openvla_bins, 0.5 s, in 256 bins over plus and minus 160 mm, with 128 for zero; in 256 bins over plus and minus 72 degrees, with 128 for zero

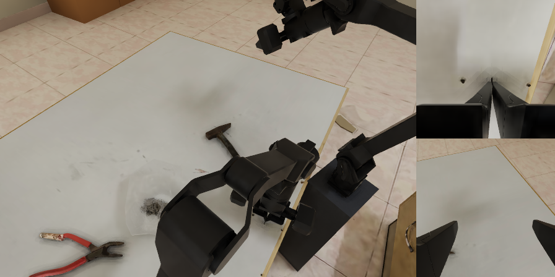R 174 -273 699, -44 -5 90, 81 -45 37, 86. L 145 202 634, -2 68 73, 89 34 -29, 0. Camera 625, 0 -66 -75

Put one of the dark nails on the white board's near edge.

128 128 128 128 128 128 255 127 129 130 128 128 128 32
